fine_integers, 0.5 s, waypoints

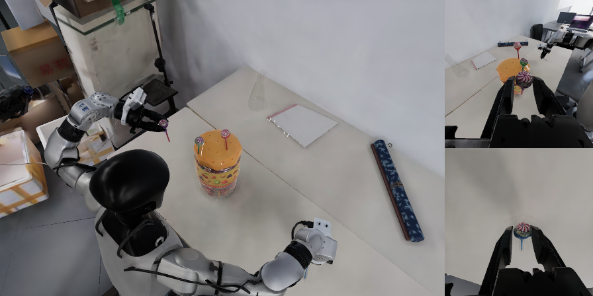R 329 -303 44, 25 14 -96, 42 -91 -3, 26. L 229 191 314, 55 -78 -30, -82 -57 0, 26. Camera -94 -339 947, 46 43 -78, 69 -73 0
32877,-30285,4362,-29593,-6398,-4173,2607,22905,19123,31447,19219,-10035,14115,2621

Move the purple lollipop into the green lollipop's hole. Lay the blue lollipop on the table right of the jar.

32650,-30910,1923,-29843,-6477,-3989,4285,22882,19007,30998,19363,-10076,13820,0
